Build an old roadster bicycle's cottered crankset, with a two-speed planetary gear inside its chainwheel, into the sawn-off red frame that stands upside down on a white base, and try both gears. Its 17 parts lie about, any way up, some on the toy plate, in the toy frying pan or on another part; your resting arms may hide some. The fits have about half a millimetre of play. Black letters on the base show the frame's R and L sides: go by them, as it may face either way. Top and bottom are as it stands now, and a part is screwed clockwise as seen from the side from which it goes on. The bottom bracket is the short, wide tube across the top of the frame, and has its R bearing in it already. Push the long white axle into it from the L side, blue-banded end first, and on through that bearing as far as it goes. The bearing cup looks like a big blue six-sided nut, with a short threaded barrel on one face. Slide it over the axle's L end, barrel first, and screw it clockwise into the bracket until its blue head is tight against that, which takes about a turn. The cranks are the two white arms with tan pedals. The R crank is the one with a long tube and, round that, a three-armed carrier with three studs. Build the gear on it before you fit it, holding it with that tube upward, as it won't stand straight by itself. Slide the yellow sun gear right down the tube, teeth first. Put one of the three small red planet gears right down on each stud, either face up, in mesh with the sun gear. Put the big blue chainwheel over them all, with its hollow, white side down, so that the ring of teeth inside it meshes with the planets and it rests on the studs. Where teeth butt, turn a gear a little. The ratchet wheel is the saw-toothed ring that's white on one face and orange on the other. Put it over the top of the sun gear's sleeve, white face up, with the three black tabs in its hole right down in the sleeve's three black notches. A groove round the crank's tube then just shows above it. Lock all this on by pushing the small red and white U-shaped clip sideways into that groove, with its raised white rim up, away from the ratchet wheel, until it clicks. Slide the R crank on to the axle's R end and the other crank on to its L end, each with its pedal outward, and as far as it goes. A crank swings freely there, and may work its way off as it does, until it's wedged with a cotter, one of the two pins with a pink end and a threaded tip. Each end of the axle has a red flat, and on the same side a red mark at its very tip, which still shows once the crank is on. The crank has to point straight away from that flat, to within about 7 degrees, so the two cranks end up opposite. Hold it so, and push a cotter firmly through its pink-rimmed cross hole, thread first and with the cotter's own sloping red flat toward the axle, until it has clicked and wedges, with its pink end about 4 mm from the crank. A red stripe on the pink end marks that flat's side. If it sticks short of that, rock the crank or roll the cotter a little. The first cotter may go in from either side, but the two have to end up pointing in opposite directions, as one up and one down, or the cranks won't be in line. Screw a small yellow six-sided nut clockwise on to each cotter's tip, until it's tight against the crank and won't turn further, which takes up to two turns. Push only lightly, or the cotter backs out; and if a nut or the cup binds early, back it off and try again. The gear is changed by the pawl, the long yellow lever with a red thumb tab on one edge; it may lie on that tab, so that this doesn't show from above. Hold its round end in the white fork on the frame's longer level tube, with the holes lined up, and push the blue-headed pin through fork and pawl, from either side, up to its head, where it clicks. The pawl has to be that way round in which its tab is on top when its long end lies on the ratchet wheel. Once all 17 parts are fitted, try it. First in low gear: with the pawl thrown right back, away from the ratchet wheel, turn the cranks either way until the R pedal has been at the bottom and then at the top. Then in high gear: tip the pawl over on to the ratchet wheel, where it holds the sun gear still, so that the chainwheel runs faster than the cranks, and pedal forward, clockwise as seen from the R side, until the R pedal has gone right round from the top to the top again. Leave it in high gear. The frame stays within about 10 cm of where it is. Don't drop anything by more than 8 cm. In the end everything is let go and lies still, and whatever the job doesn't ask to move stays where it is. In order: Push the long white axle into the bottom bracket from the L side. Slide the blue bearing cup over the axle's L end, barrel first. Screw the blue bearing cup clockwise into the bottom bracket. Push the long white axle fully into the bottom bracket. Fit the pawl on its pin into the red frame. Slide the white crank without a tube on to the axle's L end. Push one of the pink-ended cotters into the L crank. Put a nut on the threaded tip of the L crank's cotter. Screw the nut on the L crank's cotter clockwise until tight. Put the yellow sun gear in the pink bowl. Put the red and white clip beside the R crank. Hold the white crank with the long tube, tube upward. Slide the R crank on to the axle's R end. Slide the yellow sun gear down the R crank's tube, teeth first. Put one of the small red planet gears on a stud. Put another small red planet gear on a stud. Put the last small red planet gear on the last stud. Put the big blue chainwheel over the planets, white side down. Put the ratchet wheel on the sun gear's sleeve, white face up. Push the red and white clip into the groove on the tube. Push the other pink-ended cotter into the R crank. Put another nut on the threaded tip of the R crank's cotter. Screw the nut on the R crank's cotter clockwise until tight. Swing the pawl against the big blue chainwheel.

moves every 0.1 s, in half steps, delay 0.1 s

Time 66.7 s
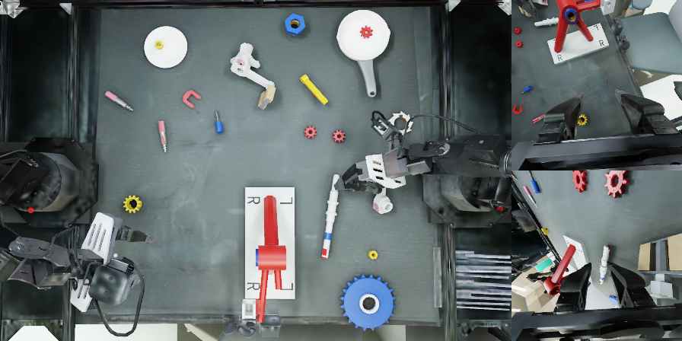C587 R544698251430569481571570491030 L448669218554582483472499404062

hold
hold
R500504500500498500470
R499502498500498500470
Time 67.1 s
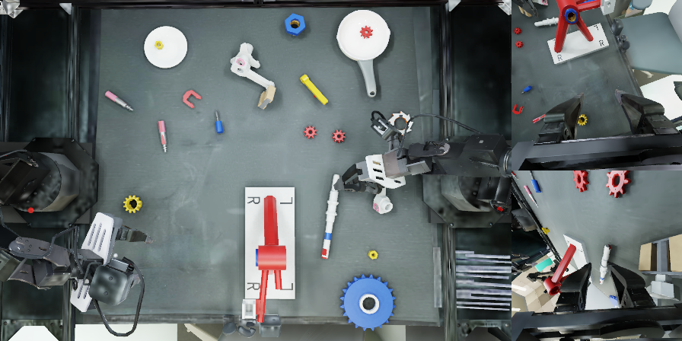C587 R544698251430569481571570491023 L448669218554582483472499404062

R498502501500500500483
hold
hold
hold
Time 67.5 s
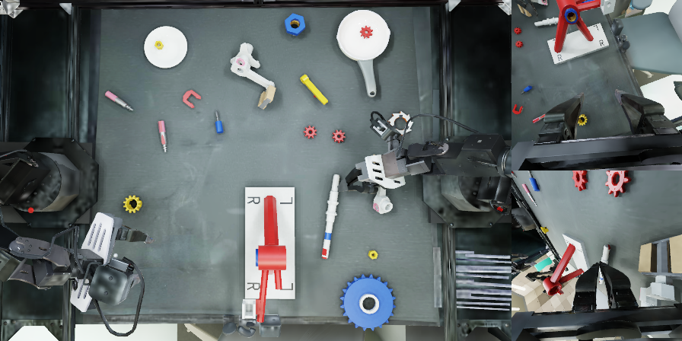C587 R544699251430569480571570491000 L448669218554582483472499404062

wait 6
R500498500500500500530
R502500499500500500530
R500500500500500500521
hold
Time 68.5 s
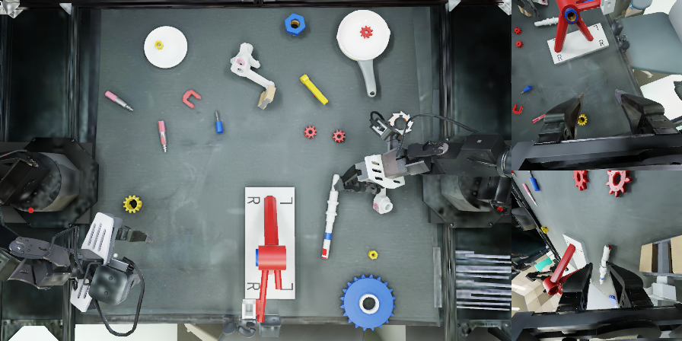C587 R544698251430569480571570492027 L448669218554582483472499404062

hold
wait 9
R500486500
R502474499
R502468499496502496500
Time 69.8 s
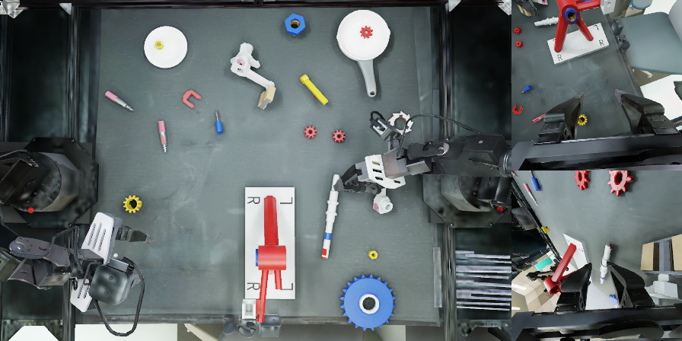C587 R544697251430569480571570491029 L448669218554582483472499404062

R502468499494502492500
R501482502489502483500
R502496504486502476500
R504504503487500469500
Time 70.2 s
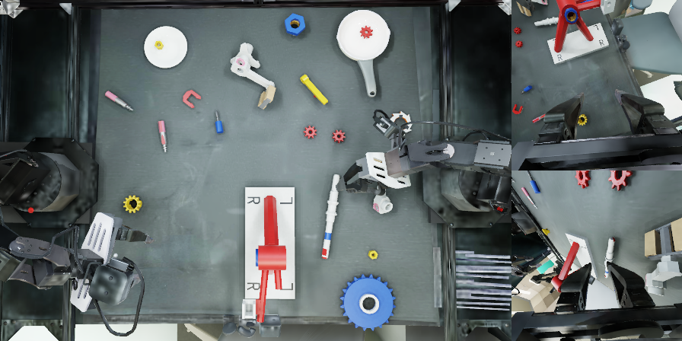C587 R544692251435572477576563483029 L448669218554582483472499404062

R504508500490500462500
R505510502498500461500
R504510500504498460500
R506510499514496462500
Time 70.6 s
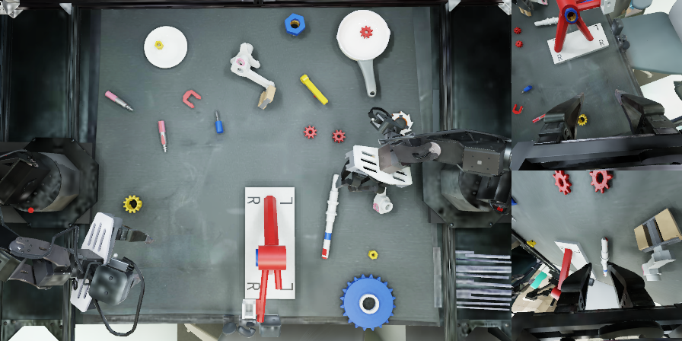C587 R545693251452584474587543476029 L448669218554582483472499404062

R506508499520496461500
R504508500529496465500
R501506502534498470500
R498504501534498478500
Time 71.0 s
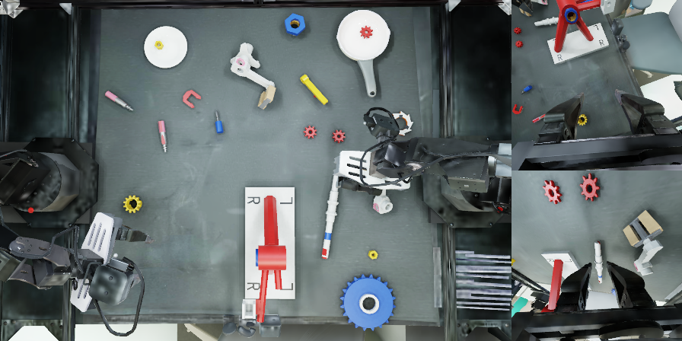C587 R547695252473595485595523478029 L448669218554582483472499404062

R496502502529498487500
R497500504519498493500
R498500501510498497500
hold
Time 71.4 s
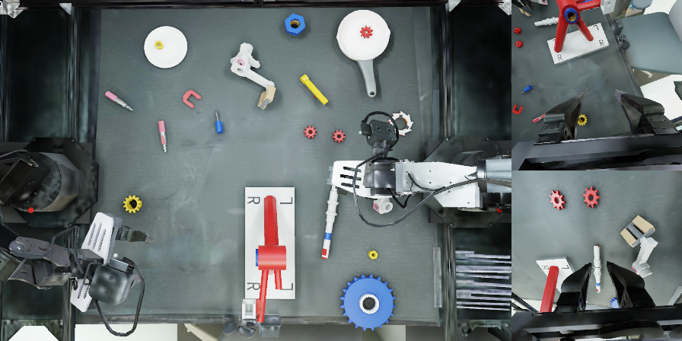C587 R547695252481598500597518482029 L448669218554582483472499404062

hold
R498500496
R498500496
hold
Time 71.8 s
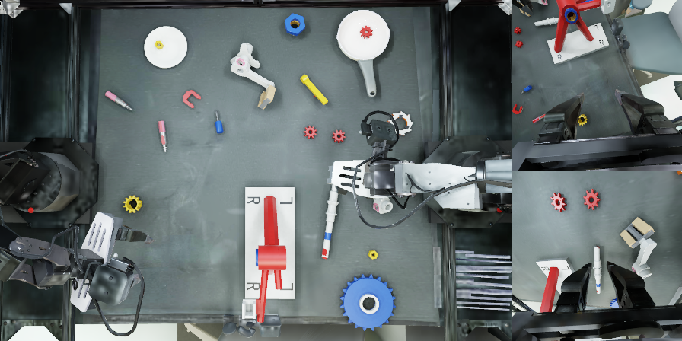C587 R547695253482598501597518482029 L448669218554582483472499404062

hold
hold
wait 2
R494518501501498506500
R492536502501498511500
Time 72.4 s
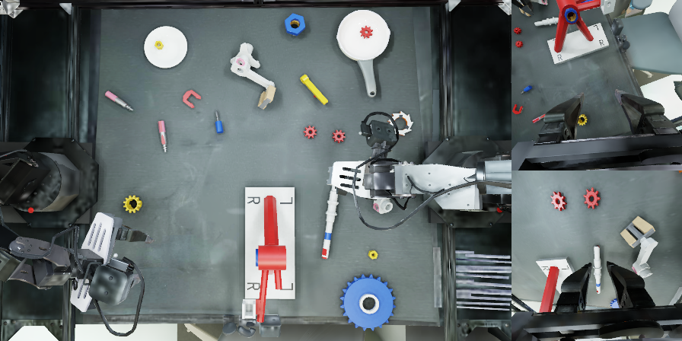C587 R546696252481598501596519482029 L448669218554582483472499404062

R496544502500498509500
R503542501500498504500
R504536503
R503530501501500502500
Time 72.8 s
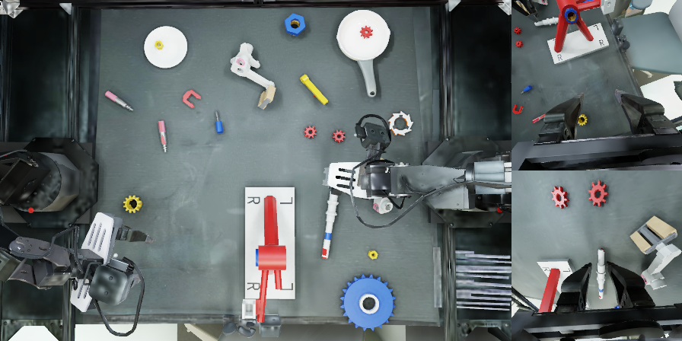C587 R543701252474597501595525483029 L448669218554582483472499404062

R507522501
R508520503
R507522501
R507524501
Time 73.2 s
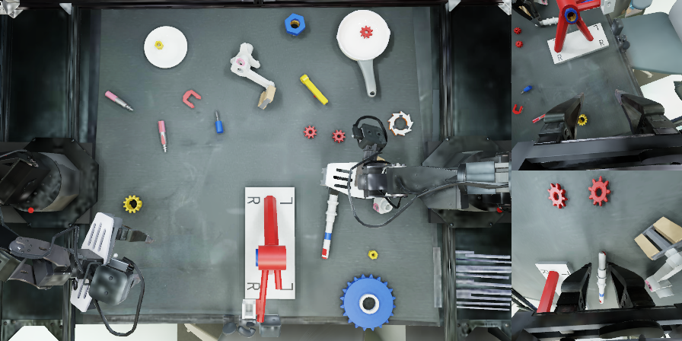C587 R542704253473596502595527483029 L448669218554582483472499404062

R507524501
R509518500
R510512502
R513510500
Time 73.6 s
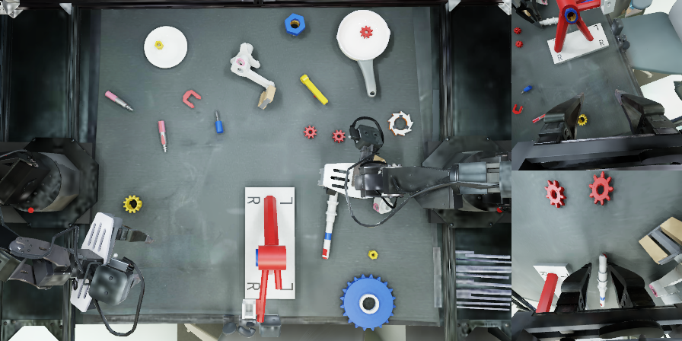C587 R541706253472596502595528484029 L448669218554582483472499404062

R516510501
R513510500
R513510500
R512510501
R512510501
R512508501
R513510500
R512510501
R512508501500500496471
R512508501500500496471
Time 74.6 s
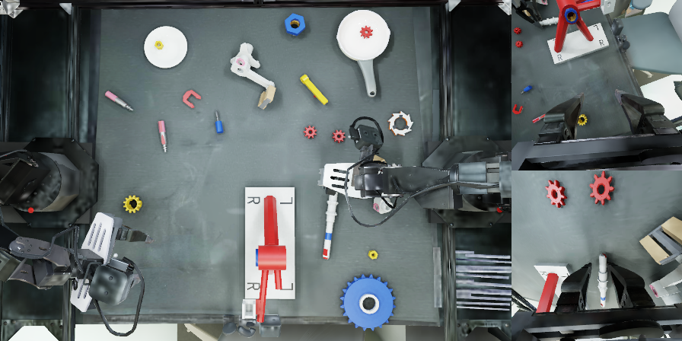C587 R541706253472596502595528484022 L448669218554582483472499404062

R512508501500500496484
R509504500499500498487
R512506501499500498487
R509504500501500497487
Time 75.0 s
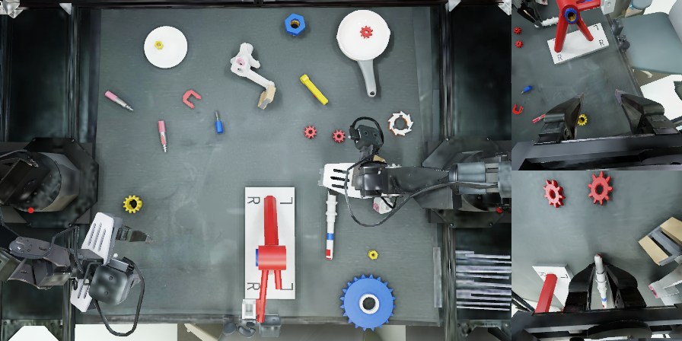C587 R542707253473596501595527484014 L448669218554582483472499404062

R509506500
R512506501
R509504500
R507504501
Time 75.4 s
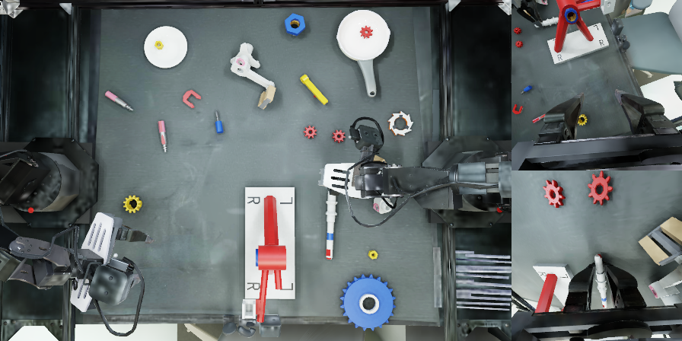C587 R542707253472596502595528483014 L448669218554582483472499404062

R507504501
R507504501
R509504500
R509506500
R507504501
R507504501
R510480502
R509456500
R506440499
R493428499
R488448499
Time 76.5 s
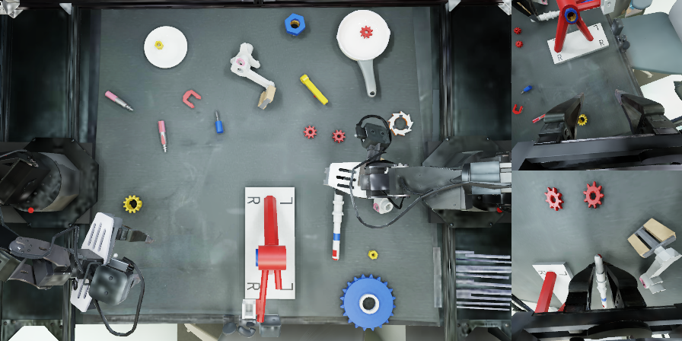C587 R545702253476597502596524483014 L448669218554582483472499404062

R490470498
R488484499
R489486501
R487486500
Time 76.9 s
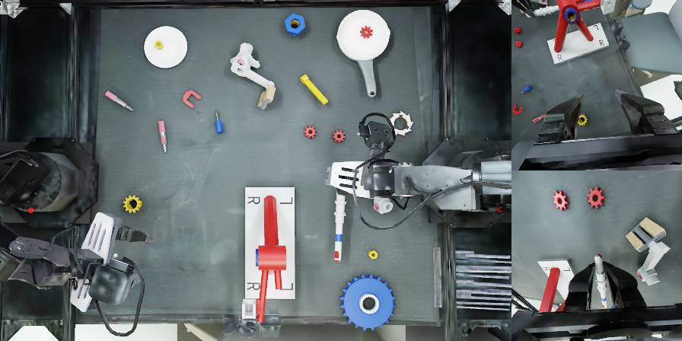C587 R545698253477597502596524483014 L448669218554582483472499404062

R488486499
R490490498
R496496500
R498496501
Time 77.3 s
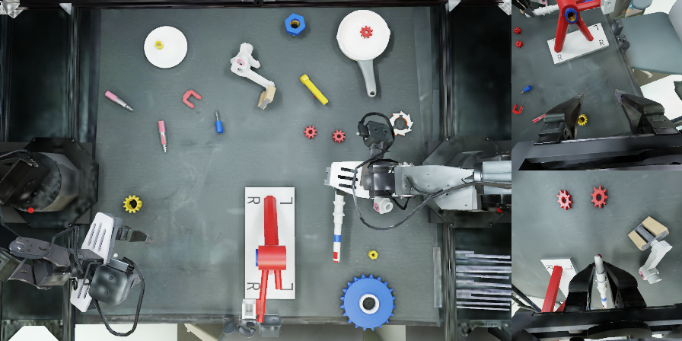C587 R544697253475597502595525483014 L448669218554582483472499404062

hold
hold
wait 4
R507496492488506490490
R513490482477514480490
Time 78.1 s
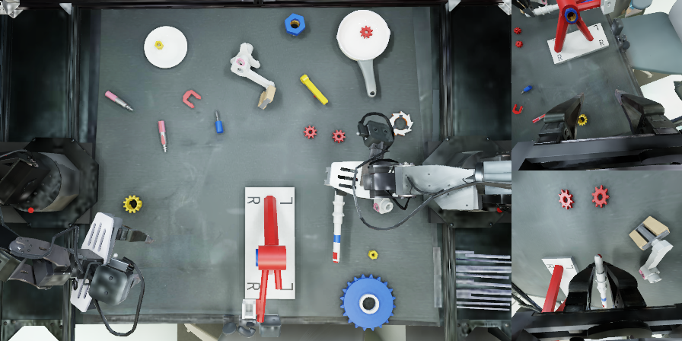C587 R544696252475597501595525483014 L448669218554582483472499404062

R520482472464524469490
R526480462456532462490
R529476459450534458490
R529474456448534459490
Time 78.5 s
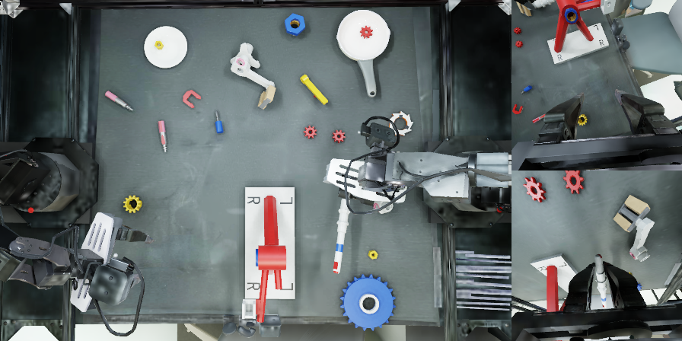C587 R548693247492598483595502468014 L448669218554582483472499404062

R529474456449534456490
R529472454449534456490
R530470453449534456490
R527468455447536457490
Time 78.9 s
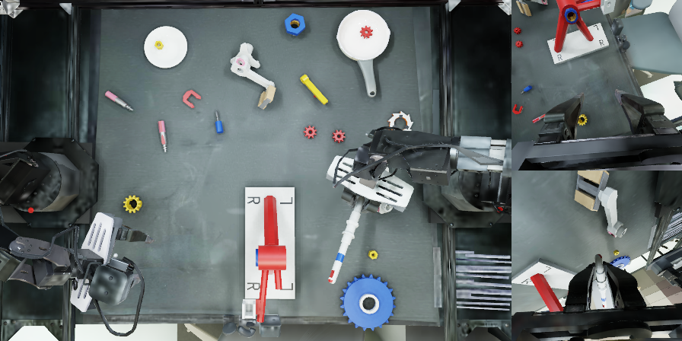C587 R553688239510588454583467455014 L448669218554582483472499404062

R527470455446536455490
R527470455448536454490
R530470453447534453490
R535470453447534453490
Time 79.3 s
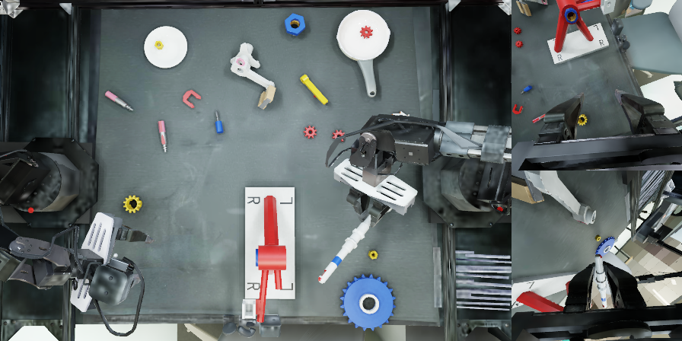C587 R556683232518567428562436455014 L448669218554582483472499404062

R535470453446536451490
R533470454446536451490
R531468455444536452490
R533468454444536452490
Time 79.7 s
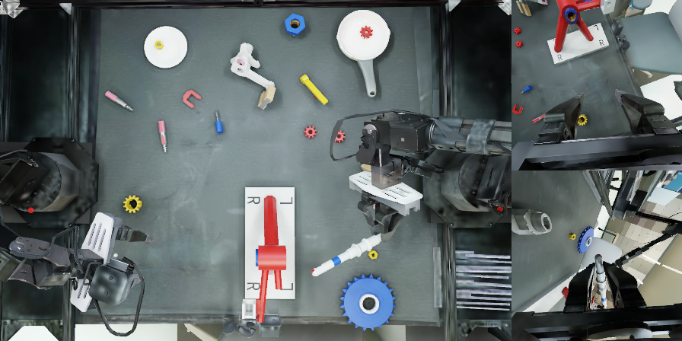C587 R561678224515538409535411469014 L448669218554582483472499404062

R519468457446534451490
R506468459449532452490
R479478472465524466490
R461486484478512479490
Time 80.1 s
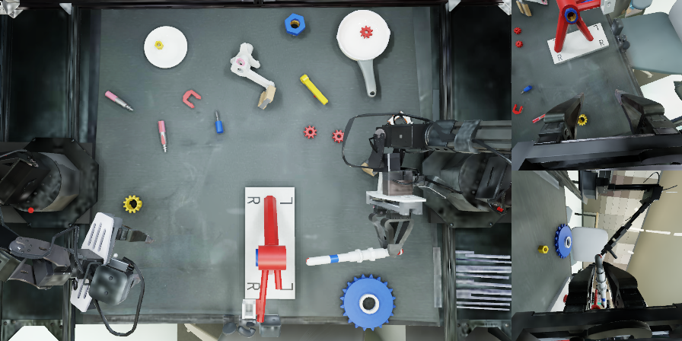C587 R562673218502508400508401492014 L448669218554582483472499404062

R471494492489504487490
R487494496494502492490
R501496497495500494490
R504496496495500494490
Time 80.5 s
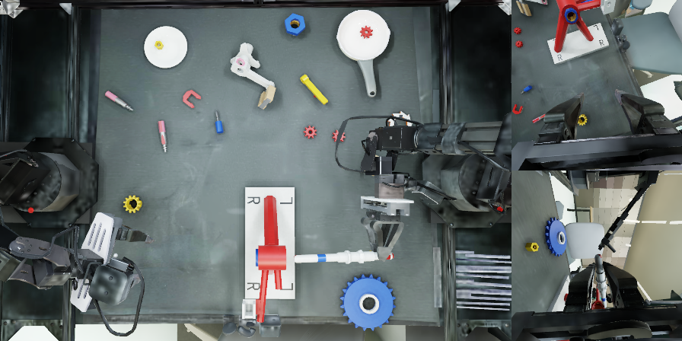C587 R557672217499503400503400497014 L448669218554582483472499404062

R504496496496500496490
R504496496496500496490
R505498497497500495490
R504498498
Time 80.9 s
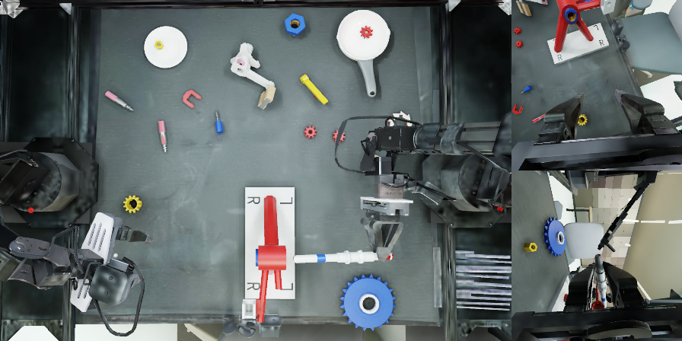C587 R557672216499502400503400498014 L448669218554582483472499404062

R505498497
hold
hold
hold
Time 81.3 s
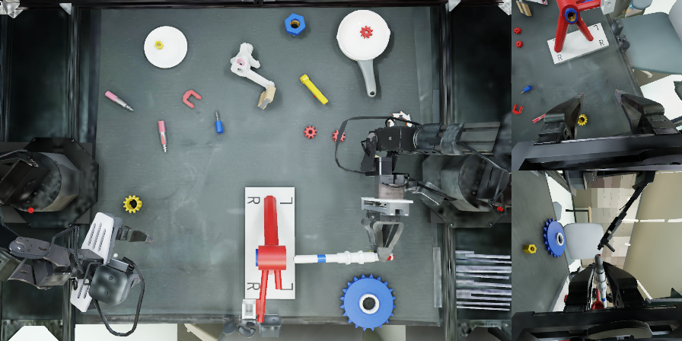C587 R557672216499502400501400498014 L448669218554582483472499404062

hold
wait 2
R503492501500510500490
R509484500499518503490
R494484501501522502490
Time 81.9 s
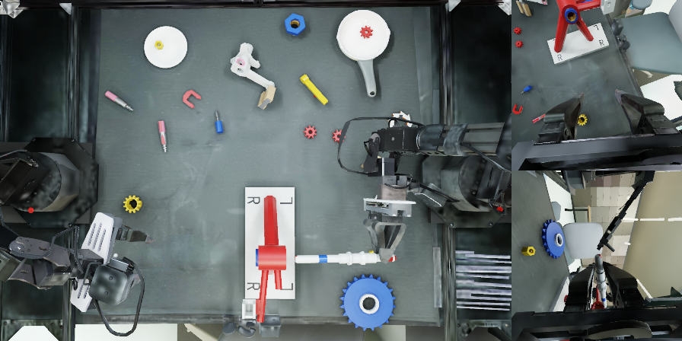C587 R558671216497501400501400499014 L448669218554582483472499404062

R479488506501520502490
R477494507501514502490
R477498507501508502490
R479500506
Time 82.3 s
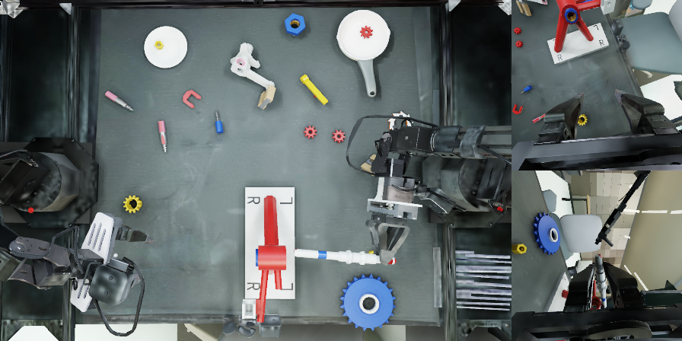C587 R557668215488501401502400499014 L448669218554582483472499404062

R479502506
R474502506
R474502506
R475502504
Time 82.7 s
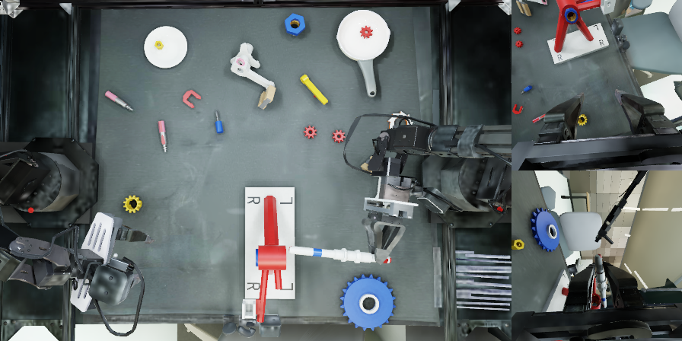C587 R554668216487501401501400499014 L448669218554582483472499404062

R481502503
R486502503
R488502504
R491502504
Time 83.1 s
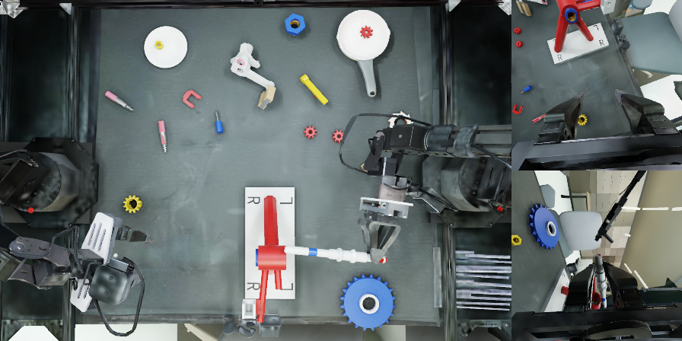C587 R552668216487501401501400499014 L448669218554582483472499404062

R491502504
R491502504
R493502504
hold
hold
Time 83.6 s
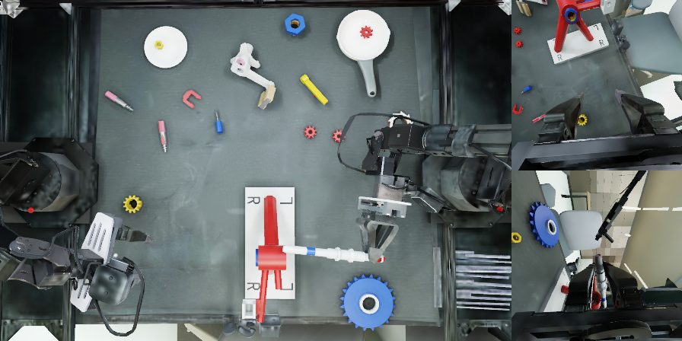C587 R552668217487501401502400499014 L448669218554582483472499404062

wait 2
R497500499
R492502502499496498490
R488502504
R488500504499494498490
R490500503500494500490
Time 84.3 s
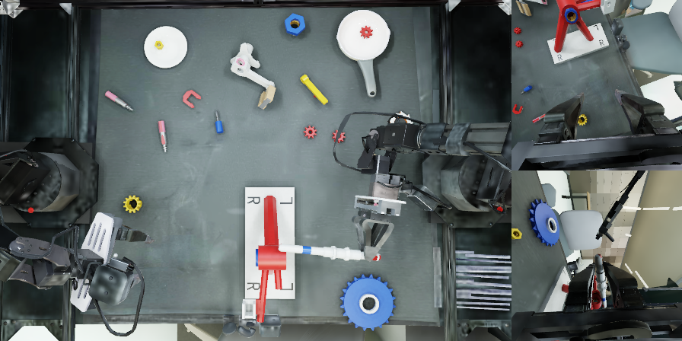C587 R550669217488501401501400499014 L448669218554582483472499404062

R490500503498492501490
R492500502498492501490
R491502500499492498490
R489500501
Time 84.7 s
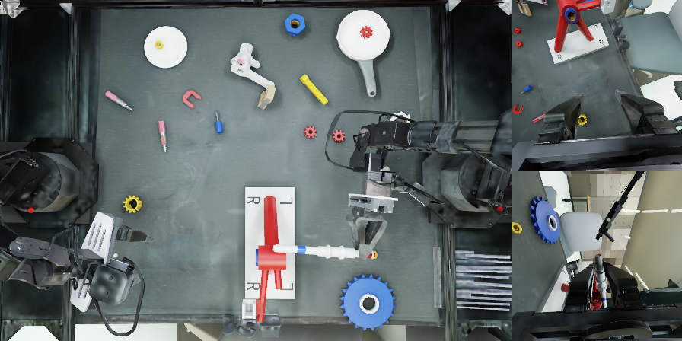C587 R547669218491501400501400499014 L448669218554582483472499404062

R490500498
R490498498
R491498496
R489498496
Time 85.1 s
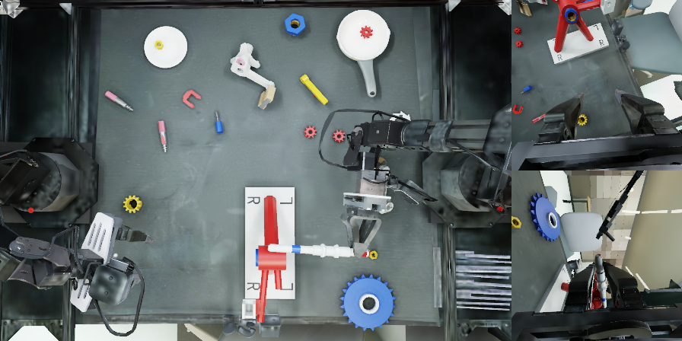C587 R545670219492501400501400499014 L448669218554582483472499404062

R489498496
R488500495
R487498496
R487498496
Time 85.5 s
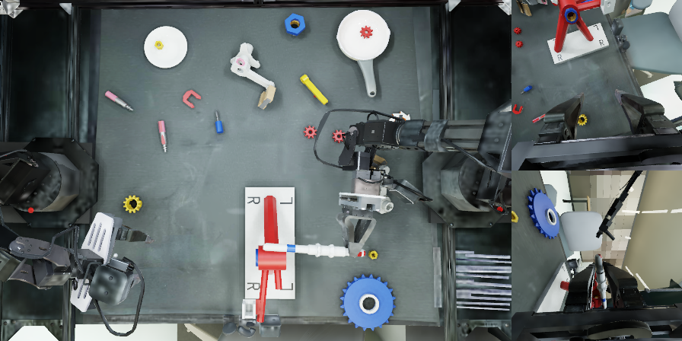C587 R543670219492501400501400499014 L448669218554582483472499404062

R487498496
R488500495
R487500496
R487500496
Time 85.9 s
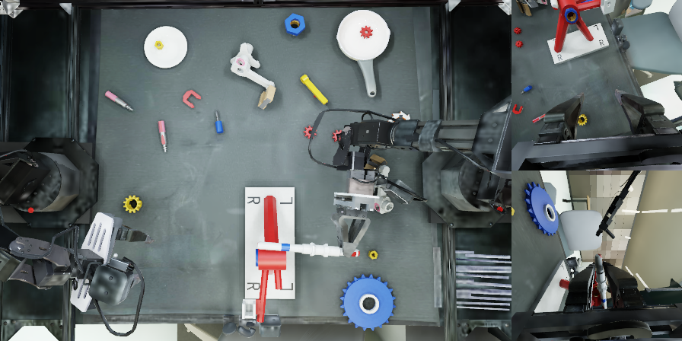C587 R540670219492501400501400499014 L448669218554582483472499404062

R488498495
R488500495
R486500494
R488500495
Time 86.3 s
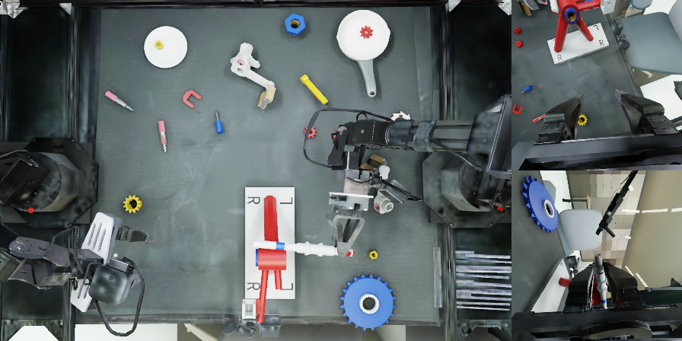C587 R538670219492501400500400499014 L448669218554582483472499404062

R493498495
R499498494
R501498493
R501498493
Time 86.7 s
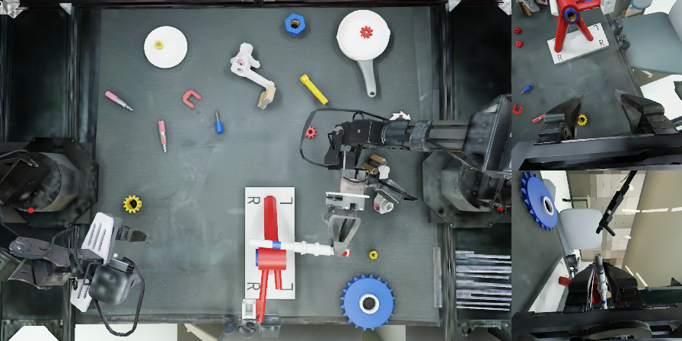C587 R536670219492501400500400499014 L448669218554582483472499404062

R501498493
R502500495
R503500496
hold
hold
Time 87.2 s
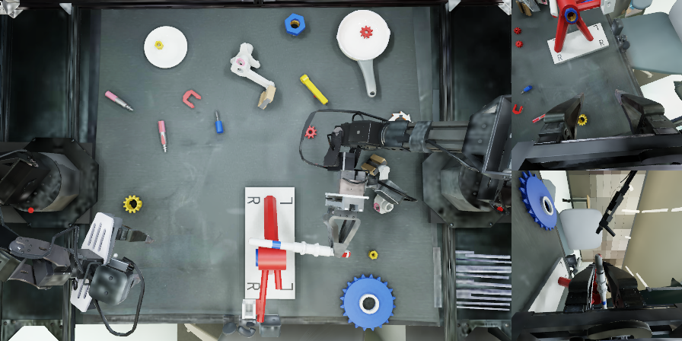C587 R536670219492501400500400499014 L448669218554582483472499404062

hold
R496500500
R488500499
R488498499
R486500503
R481500503
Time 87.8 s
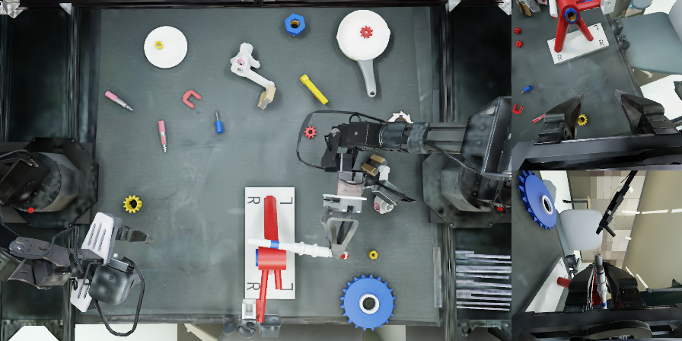C587 R535669218493501400500400499014 L448669218554582483472499404062

R484500504
R482500505
R482502505
R482502505
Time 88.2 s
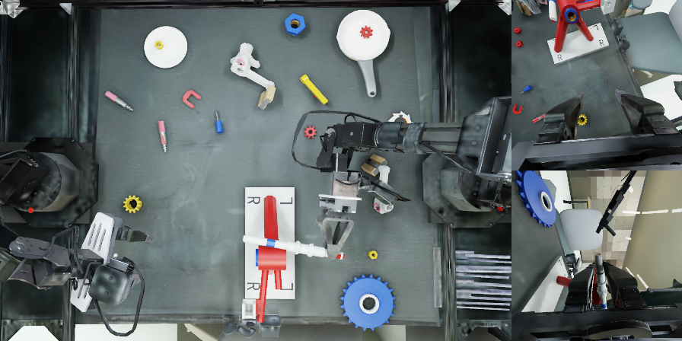C587 R533669218494501400500400499014 L448669218554582483472499404062

R500500500500500500490
R500500500
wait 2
R492500502
R486500503
R484500504
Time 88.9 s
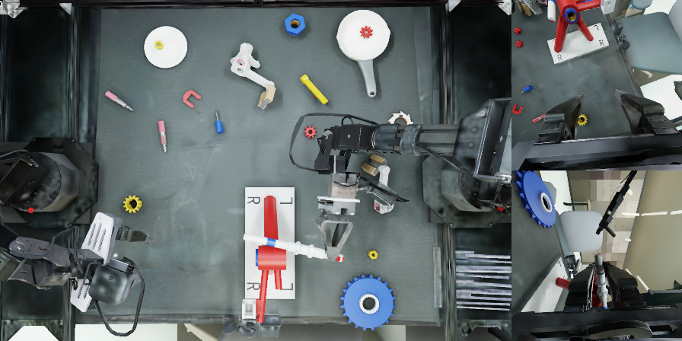C587 R533670217496501400500400499014 L448669218554582483472499404062

R479500506
R474498511
R500500500500500500490
R500500500
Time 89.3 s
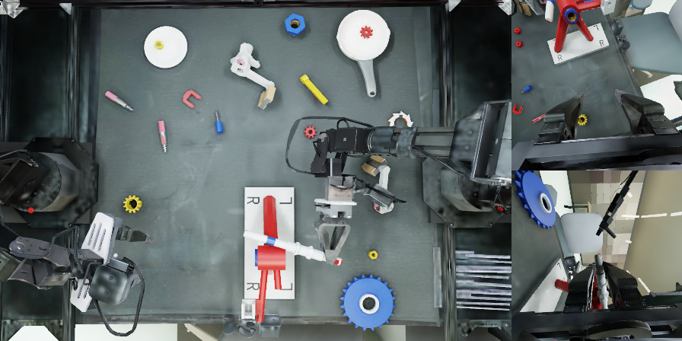C587 R533670216499502400500400498014 L448669218554582483472499404062

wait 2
R493500504
R485500505
R485498505
R480498505
R475498508
R473498509
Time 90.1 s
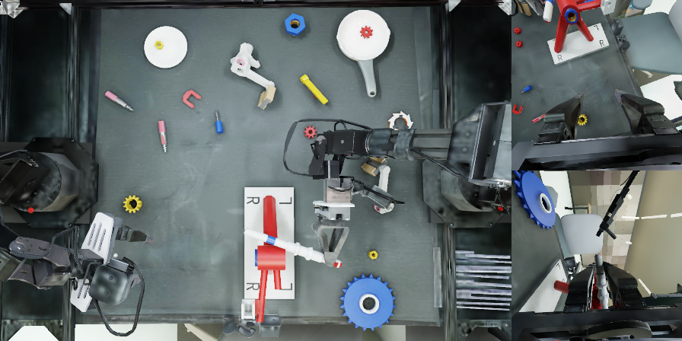C587 R532670215500502400500400498014 L448669218554582483472499404062

R500500500500500500490
R500500500
hold
R497500504
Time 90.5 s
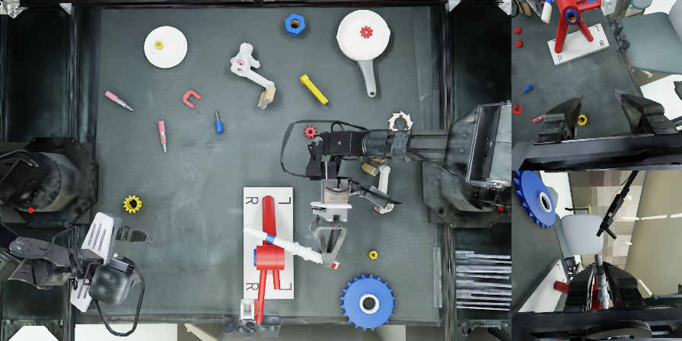C587 R531670214501502400499400498014 L448669218554582483472499404062

R491500504
R487498504
R484498504
R479500506
R473498509
R472498512
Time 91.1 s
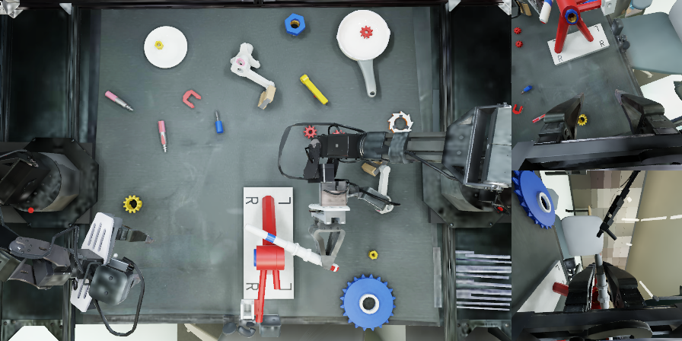C587 R531670213503502400499400498014 L448669218554582483472499404062

R470498515499506503490
R473496513
R477496512
R477496512
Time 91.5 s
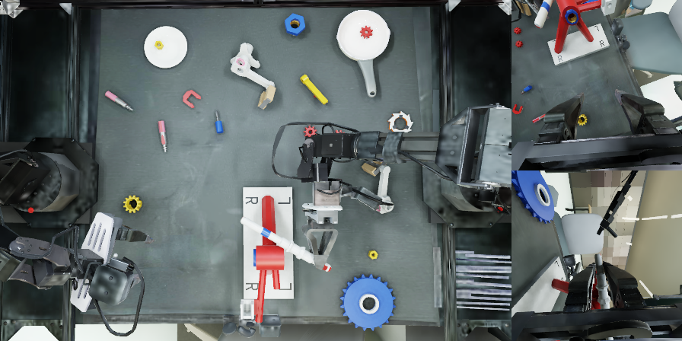C587 R528670213502502400500400498014 L448669218554582483472499404062

R474496511
R472496512500506500490
R500500500500500500490
R500500500
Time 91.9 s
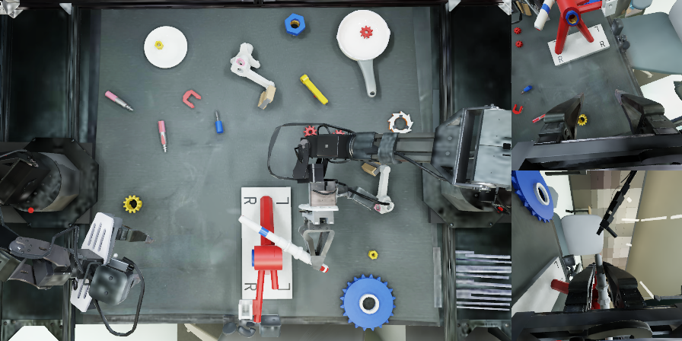C587 R526670213504502400499400498014 L448669218554582483472499404062

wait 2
R490498503
R486498503
R486498503
R480498505
R475498508
